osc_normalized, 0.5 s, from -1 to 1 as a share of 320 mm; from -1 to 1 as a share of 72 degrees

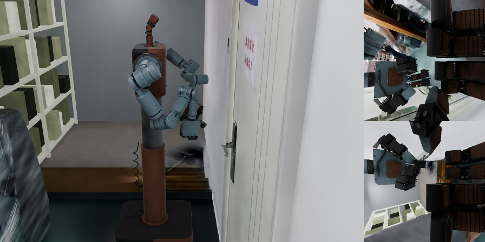R 262 -85 1006, -4 100 -4, 49 5 87, 25, tips -73 -77 104, -74 -110 111, -52 -122 109, -14 -82 61, 5 -92 52. L 255 -6 1016, -10 -97 -20, -44 22 -87, 0, tips -71 88 94, -67 100 99, -38 89 78, -12 82 61, 8 92 54. Base. Camera 180 -2095 1792, 1 94 -34, 100 -1 0

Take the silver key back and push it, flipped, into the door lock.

[-0.001, 0.146, 0.011, 0.034, -0.024, -0.019, 0.63, 0.000, 0.000, 0.000, 0.000, 0.000, 0.000, -0.001, -0.003, 0.001, 0.000, 0.000, 0.000, 0.000, 0.000, 0.000, 0.000, 0.000, 0.000, 0.000, 0.000, 0.000, 1.00, 0.000, 0.000, 0.000, 0.000, 0.000, 0.000, 0.000, 0.000, 0.000, 0.000, 0.000, 0.000, 0.000, 0.000, 0.000, 0.000, 0.000, 0.000]
